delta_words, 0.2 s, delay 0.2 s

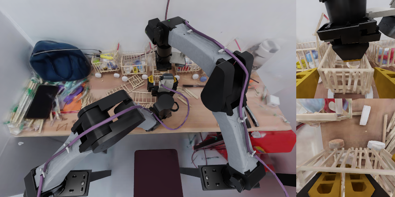R 90 473 432, 12 96 25, 3 25 -97, 2. L 78 467 365, -3 -6 100, 100 1 3, 81. Camera 540, 3 88 47, 100 -3 0

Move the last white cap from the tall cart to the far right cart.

R down 15 near 5 tipnear 2 ccw 1 tipright 2 open 1 L right 1 up 1 away 5 ccw 1 close 4
